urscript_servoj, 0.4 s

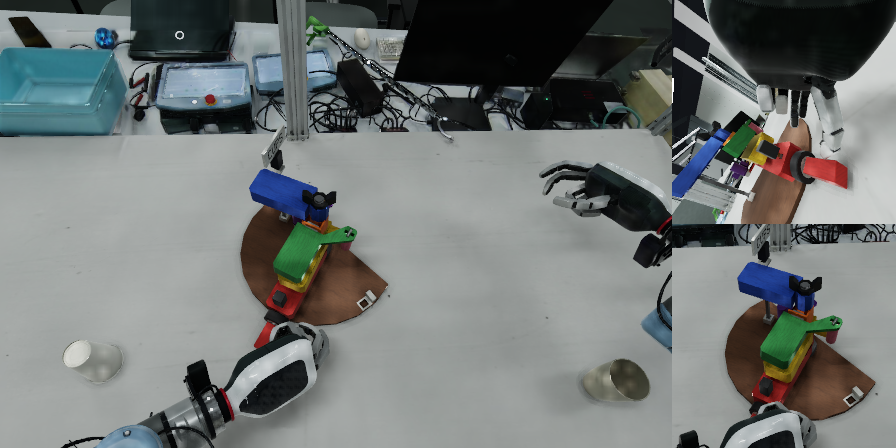R joints 64 -95 100 -180 -90 -25, 616 -550 230, 16 99 5, 95 -14 -29, 76, tips -28 93 199, -27 182 198, -52 159 185, -19 106 114, -62 116 85. L joints -6 -117 -109 20 67 180, 365 9 61, 29 -13 -95, -21 96 -20, 97, tips -65 -78 185, -61 -190 188, -84 -159 173, -37 -102 119, -79 -117 77. Camera 186 -29 844, 50 -7 -86, -6 -100 5
servoj([1.1197, -1.6567, 1.7457, -3.1499, -1.5743, -0.4402]) # right
rq_move(70) # right
set_thumb([-0.028, 0.093, 0.199]) # right
set_index([-0.027, 0.182, 0.198]) # right
set_middle([-0.052, 0.159, 0.185]) # right
set_ring([-0.019, 0.106, 0.114]) # right
set_little([-0.062, 0.116, 0.085]) # right
servoj([-0.1080, -2.0471, -1.9053, 0.3527, 1.1684, 3.1473]) # left
rq_move(19) # left
set_thumb([-0.065, -0.078, 0.185]) # left
set_index([-0.061, -0.190, 0.188]) # left
set_middle([-0.084, -0.159, 0.173]) # left
set_ring([-0.037, -0.102, 0.119]) # left
set_little([-0.079, -0.117, 0.077]) # left

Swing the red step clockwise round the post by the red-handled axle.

rq_move(55) # right
set_ring([-0.018, 0.106, 0.114]) # right
servoj([-0.1730, -1.9669, -1.9339, 0.2941, 1.3011, 3.1435]) # left
rq_move(1) # left
set_thumb([-0.065, -0.079, 0.185]) # left
